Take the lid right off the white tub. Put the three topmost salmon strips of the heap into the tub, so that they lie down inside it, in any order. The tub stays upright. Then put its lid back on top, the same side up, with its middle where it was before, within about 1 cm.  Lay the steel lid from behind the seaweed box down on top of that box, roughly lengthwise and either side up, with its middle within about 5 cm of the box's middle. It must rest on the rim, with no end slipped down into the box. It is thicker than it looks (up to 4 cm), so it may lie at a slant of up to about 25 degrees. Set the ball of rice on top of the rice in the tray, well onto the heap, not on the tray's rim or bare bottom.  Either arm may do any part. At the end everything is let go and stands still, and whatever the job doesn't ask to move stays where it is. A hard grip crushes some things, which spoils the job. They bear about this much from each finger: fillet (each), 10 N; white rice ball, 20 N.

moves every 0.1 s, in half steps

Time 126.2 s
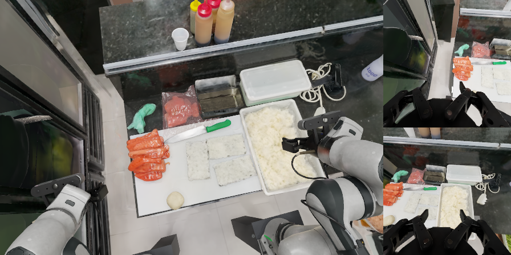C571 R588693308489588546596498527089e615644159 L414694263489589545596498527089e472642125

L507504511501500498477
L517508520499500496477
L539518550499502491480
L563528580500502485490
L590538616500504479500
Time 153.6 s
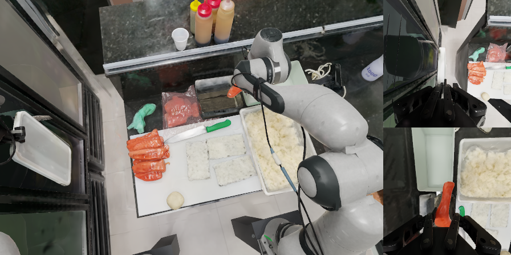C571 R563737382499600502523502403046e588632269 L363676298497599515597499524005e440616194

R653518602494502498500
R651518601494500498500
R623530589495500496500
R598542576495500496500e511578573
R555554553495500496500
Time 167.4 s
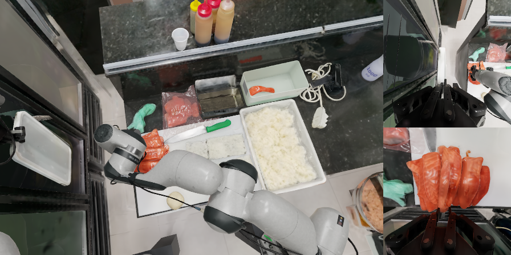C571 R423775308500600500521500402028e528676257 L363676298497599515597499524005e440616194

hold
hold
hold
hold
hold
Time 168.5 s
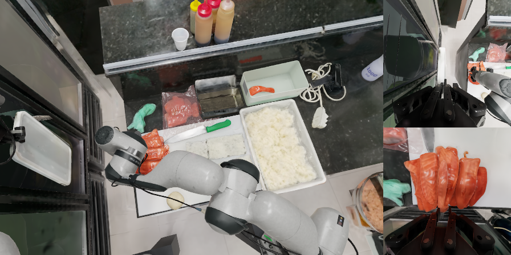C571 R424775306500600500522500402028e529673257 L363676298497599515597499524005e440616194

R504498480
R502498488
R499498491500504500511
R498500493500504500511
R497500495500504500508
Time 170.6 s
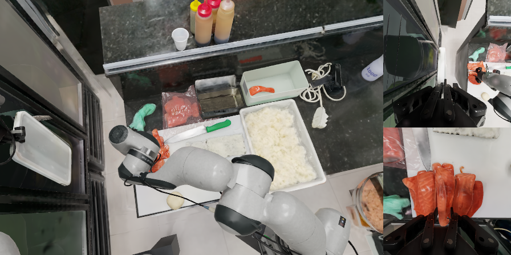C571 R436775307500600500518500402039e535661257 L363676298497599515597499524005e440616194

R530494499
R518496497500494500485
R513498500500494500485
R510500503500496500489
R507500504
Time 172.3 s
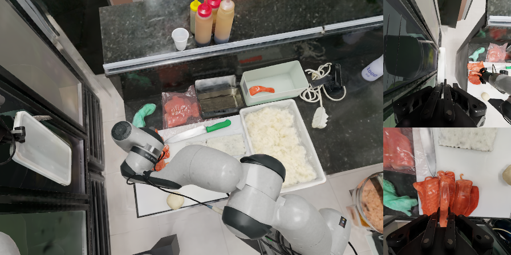C571 R439767308499600501520502402024e539653256 L363676298497599515597499524005e440616194

R623446534
R656460544495500494500
R656468542
R644472536
R603478518
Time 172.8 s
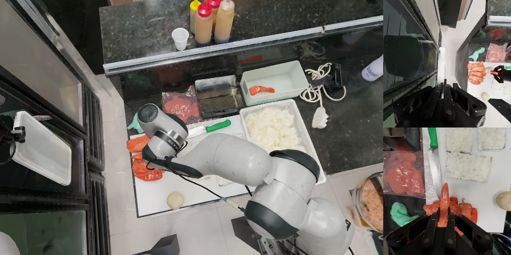C571 R466758320501600500520500402024e553640257 L363676298497599515597499524005e440616194

R570482505
R533488494
R509492490
R497496491
R494496494
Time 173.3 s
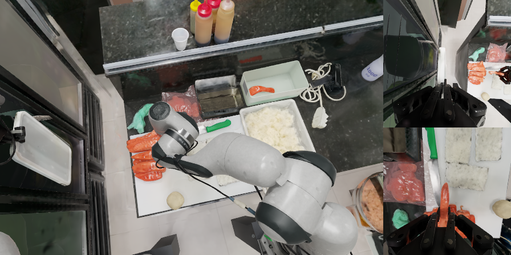C571 R474757320502600500520499402024e558635255 L363676298497599515597499524005e440616194

R491496495
R490496497
R490496497
R492496498
R492498498
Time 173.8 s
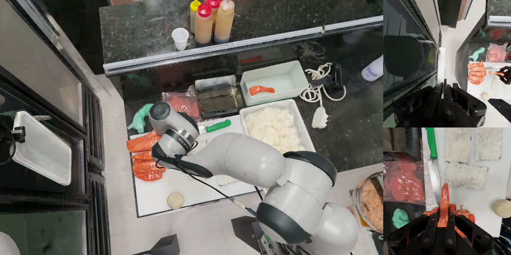C571 R474757320501600500520499402024e558635255 L363676298497599515597499524005e440616194

R494498498
R494500498
hold
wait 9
R509498511
R517492518
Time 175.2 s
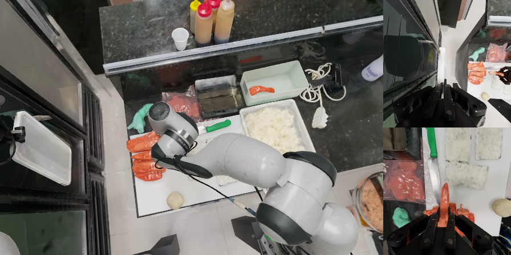C571 R473756320500600500521500402024e558635255 L363676298497599515597499524005e440616194

R541478544
R565464566500498500500
R597448591
R620436604498494499500
R636432609498494499500
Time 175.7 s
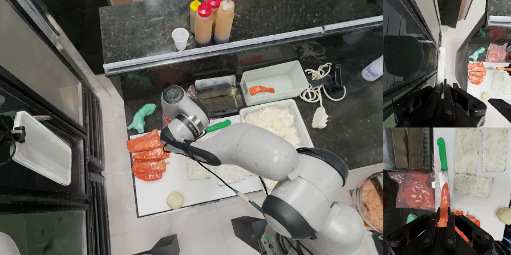C571 R485750335499600501521501402024e563633257 L363676298497599515597499524005e440616194

R641436607496494499500
R642444601497496497500
R644454597
R645464593
R647470592
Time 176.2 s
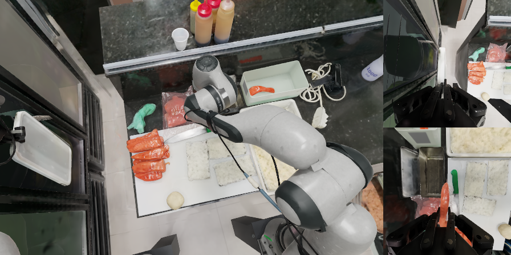C571 R512741357500600501522501402024e572631261 L363676298497599515597499524005e440616194

R653480587
R655484586
R656494584
R656500584
R654508585
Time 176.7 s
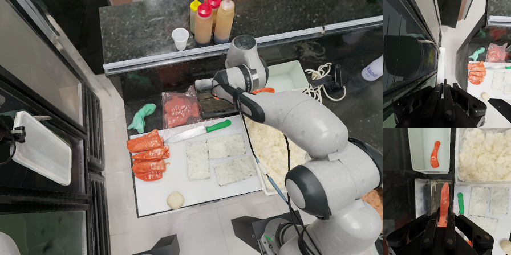C571 R542738374500600501522501402024e580632265 L363676298497599515597499524005e440616194

R653512587
R654514590
R654514592496500501500
R650514591
R646514589
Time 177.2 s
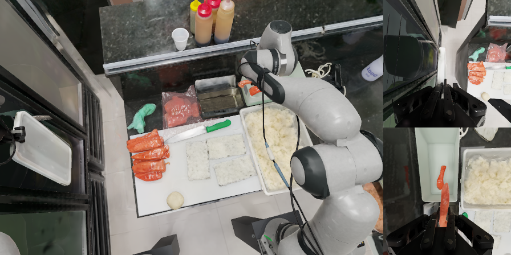C571 R569739388500600501521501402024e586636273 L363676298497599515597499524005e440616194

R619524577
R595536565
R556546543
R530550526
R512538514
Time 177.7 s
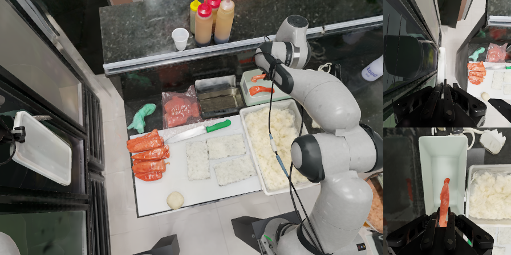C571 R586745398499600500521500402024e591644282 L363676298497599515597499524005e440616194

R505522510
R505508510
R506502508
R506502506
R507504504
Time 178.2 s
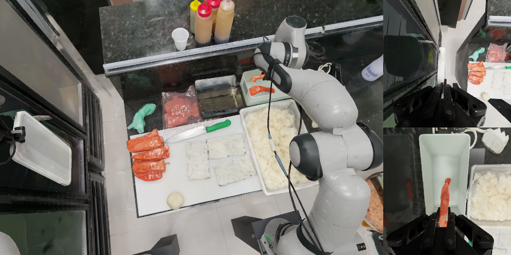C571 R586746399499600500522500402024e591646283 L363676298497599515597499524005e440616194

R508504500
R506504500
R505502497
hold
hold
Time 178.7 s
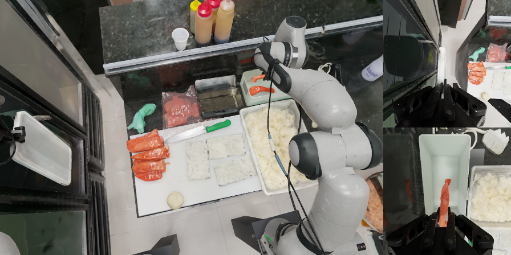C571 R587747399500600499522499402024e591647284 L363676298497599515597499524005e440616194

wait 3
R501512498
R501524498
R501554498
R501580498
R499610502
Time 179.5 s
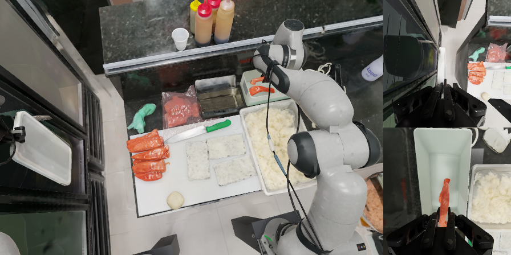C571 R587753399500600498522498402024e591649285 L363676298497599515597499524005e440616194

R499630504
R499622504
R497608503
R497580503
R494558505
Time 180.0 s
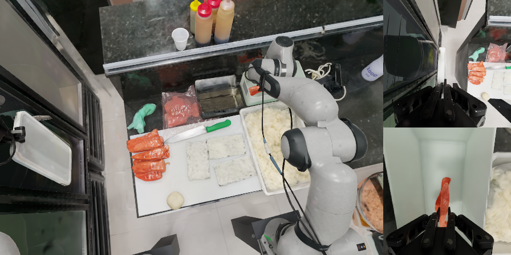C571 R588774398501600497522497402024e590658290 L363676298497599515597499524005e440616194

R494540505
R494530505506500502500
R492518506
R492510506
R492506504506500502512
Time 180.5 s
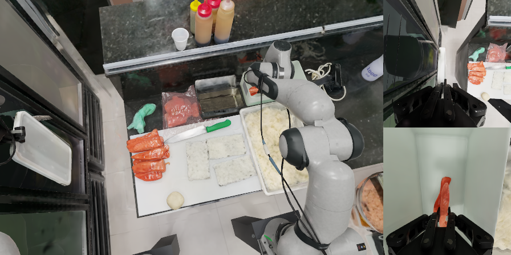C571 R588778398501600497522497402026e590660291 L363676298497599515597499524005e440616194

R492504506506500502512
R492504504506500502508
R494504500
R495504496
R497502495
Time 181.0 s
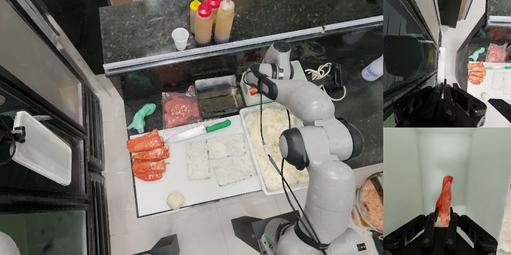C571 R587779400500600500522500402036e590660291 L363676298497599515597499524005e440616194

R499498496
R501496496
R501494496
R501494496
R501494496
R501494496
R501496496
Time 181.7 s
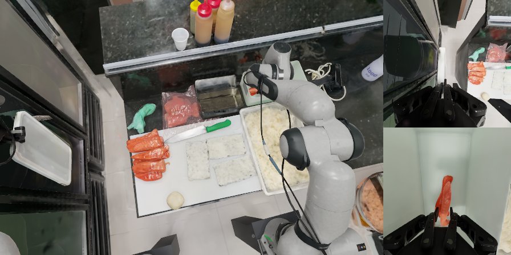C571 R587779399500600500522500402036e590660291 L363676298497599515597499524005e440616194

R501498496
hold
hold
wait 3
R499486502
R499474502
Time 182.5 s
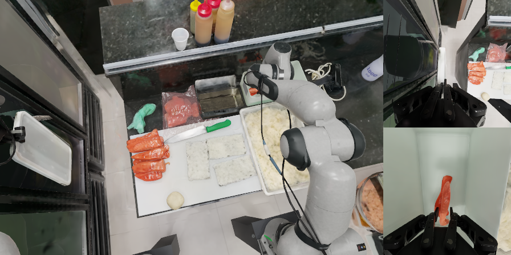C571 R587778399500600500522500402036e590658291 L363676298497599515597499524005e440616194

R500436500
R501402498
R502360494
R503332490
R495334484494500498516
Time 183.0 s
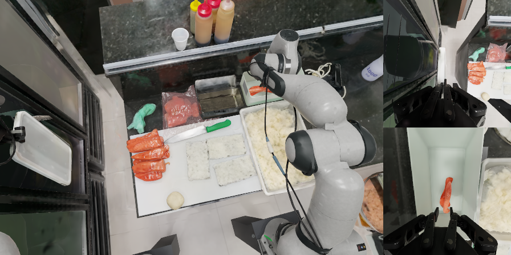C571 R586758400499600501522502402038e591650286 L363676298497599515597499524005e440616194

R484348478495502496516
R450394459497502497513
R415436444
R378474420495502496500
R357492401495502496500
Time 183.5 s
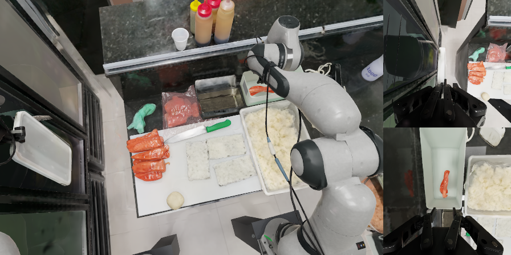C571 R572740393498600500522501403052e588640277 L363676298497599515597499524005e440616194

R350498395497502495500
R352494395
R358492399
R359492400
R360494404
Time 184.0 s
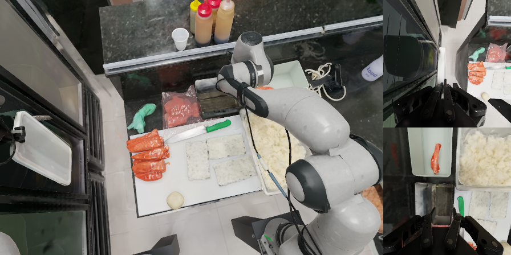C571 R541739373499600499523499403052e580633267 L363676298497599515597499524005e440616194

R359498408
R358504412
R357510416
R355516421
R354522425
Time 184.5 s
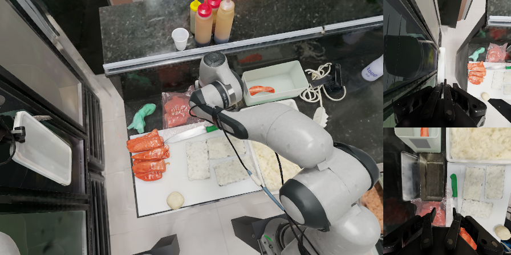C571 R512740354500600499523499403052e573630260 L363676298497599515597499524005e440616194

R352528431
R348536436503502499500
R344548443
R338554449
R333560457
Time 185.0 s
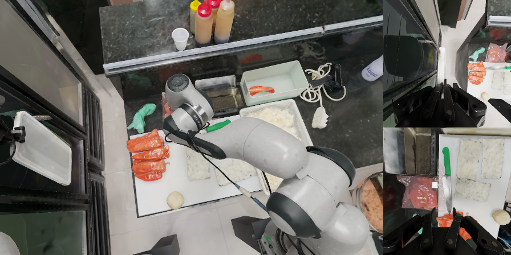C571 R484745336500600499524499403052e563633258 L363676298497599515597499524005e440616194

R328564459
R326566460
R323566462
R338562468501502498500
R353558473e399610508
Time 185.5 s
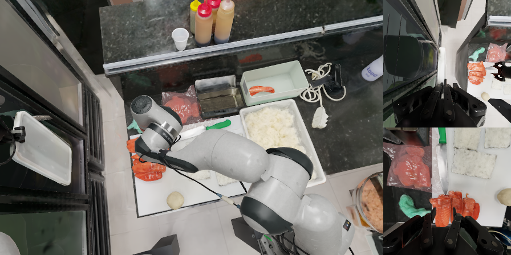C571 R455755323499600499525500403052e549644259 L363676298497599515597499524005e440616194

R389546486e419596506
R416536499
R447524509
R470514516
R482510517
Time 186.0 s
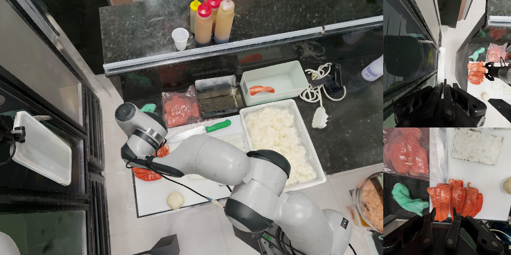C571 R444759320499600500525500403052e541653260 L363676298497599515597499524005e440616194

R487508515
R488510511
R489510509
R487508508
R483502507
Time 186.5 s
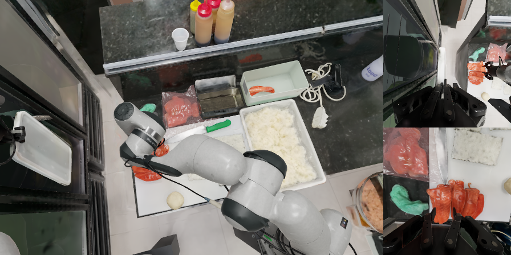C571 R444761321501600499524499403052e540656260 L363676298497599515597499524005e440616194

R485494508
R490488505
R496488505
R501492503
R504498499
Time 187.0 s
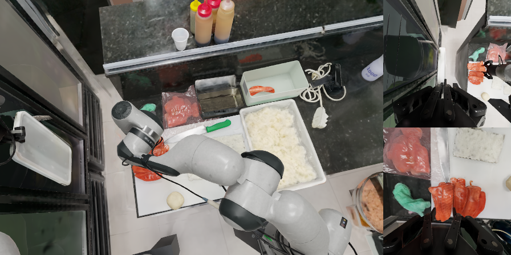C571 R442760322501600499523499403052e539657260 L363676298497599515597499524005e440616194

R505500497
R505502497
R505502497
R505502497
R505502497
R505502497
R505500497
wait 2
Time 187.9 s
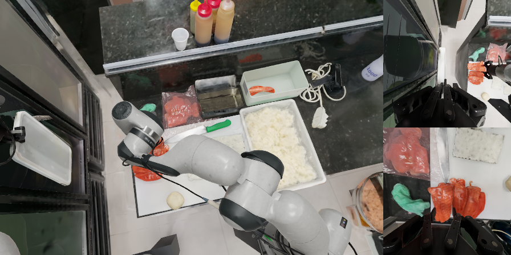C571 R442761322501600499523499403052e539657260 L363676298497599515597499524005e440616194

R500496500
R500496500
R500508500
R500520500
R497544501501498503500
R495562503
R492570504501496503500
R492570506
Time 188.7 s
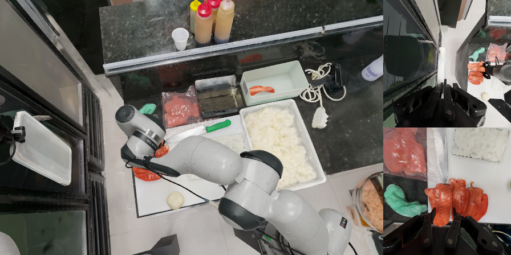C571 R443766321501600499523499403052e538658260 L363676298497599515597499524005e440616194

R489562509
R488554511
R488536511
R488524511
R488514511503496503480
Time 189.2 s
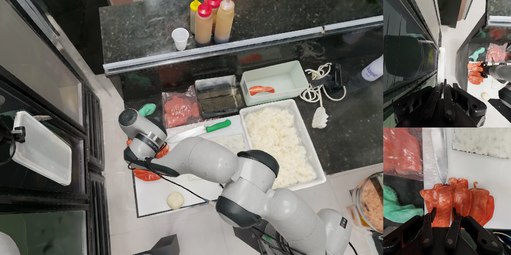C571 R443774320501600498523498403050e537661261 L363676298497599515597499524005e440616194

R488510511503496503480
R488510511502496501484
R491510508502496501495
R491510508
R491510508
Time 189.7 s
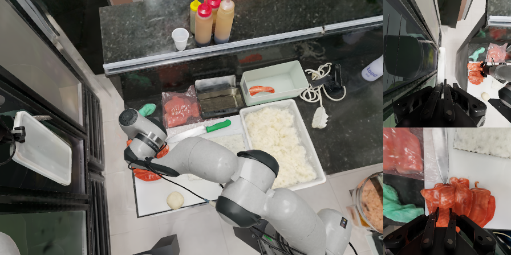C571 R443774321500600499524499403032e537662261 L363676298497599515597499524005e440616194

R491508508
R491506508
R492504506
R494502505
R497500503
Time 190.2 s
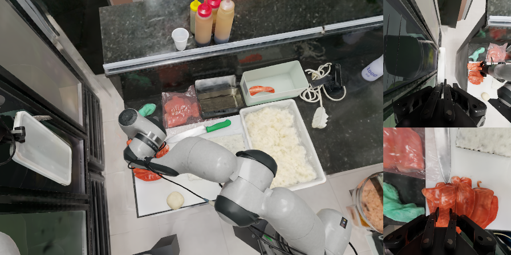C571 R442775322500600499525499403033e537663262 L363676298497599515597499524005e440616194

R498490499
R501478498
R504450499
R509426499
R536414505
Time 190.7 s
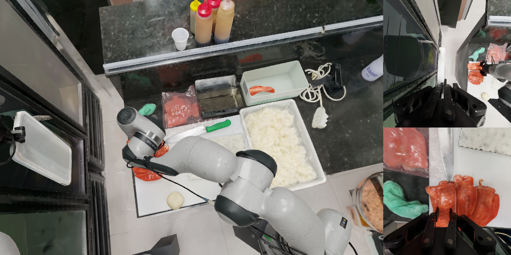C571 R440772324498600501525501403033e537662262 L363676298497599515597499524005e440616194

R568408511
R614418525495500494500
R651432532495500494500
R661446527495500494500
R655452519495500496500
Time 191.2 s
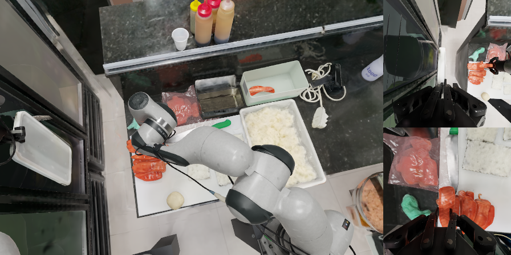C571 R455762334500600501525501403033e544653264 L363676298497599515597499524005e440616194

R621460500
R592466487
R559472472
R539478468
R528480469
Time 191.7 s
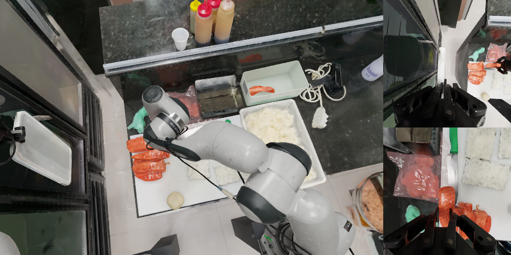C571 R466760337501600501526501403033e551647264 L363676298497599515597499524005e440616194

R526482470
R523480472
R523480474
R522482476
R521488479
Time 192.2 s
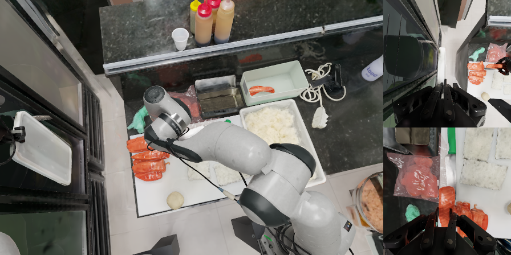C571 R467757336499600501525501403033e552644262 L363676298497599515597499524005e440616194

R520498483
R514506488
R506510494
R500508500
R495506503
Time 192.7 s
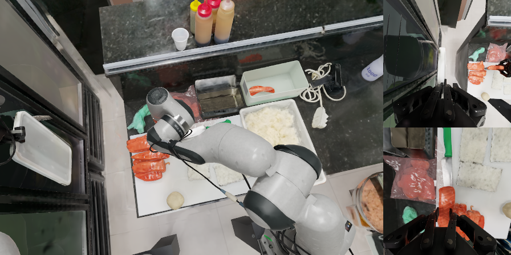C571 R470757333500600499525499403033e553642261 L363676298497599515597499524005e440616194

R494502505
R492502504
R494502505
R494502505
R494502505
R494502505
R494502505
R494502505
R494502505
R497504503
hold
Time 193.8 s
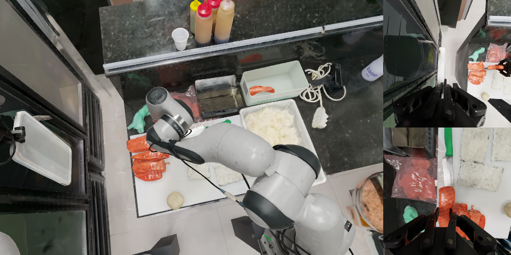C571 R469757334500600500525500403033e553642261 L363676298497599515597499524005e440616194

hold
hold
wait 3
R511492504
R522486509
R553470525
